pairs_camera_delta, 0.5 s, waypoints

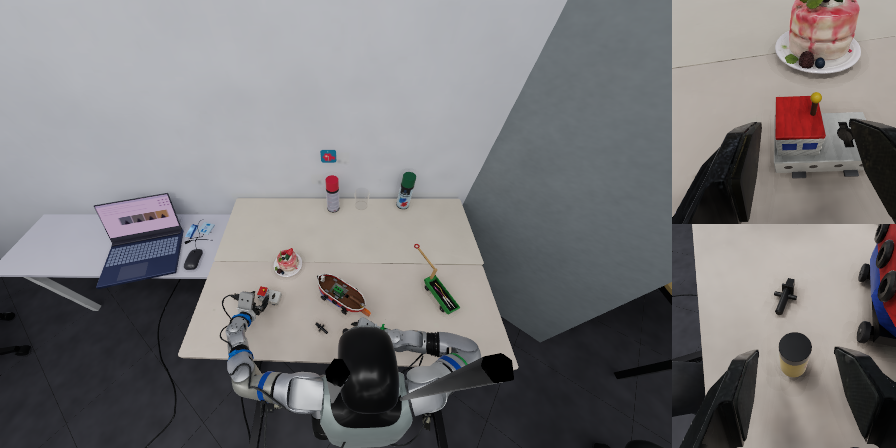R 54 377 903, -80 11 59, 33 -74 58, 51. L -293 275 1005, 22 -47 86, 97 16 -16, 58. Camera 1008, -3 -62 -78

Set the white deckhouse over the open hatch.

R: position x=-16 y=+10 z=+22 rotation rx=+0.0 ry=+0.3 rz=+0.0 grip=+1 | L: position x=+3 y=-3 z=+27 rotation rx=+0.1 ry=-0.9 rz=+0.1 grip=-1
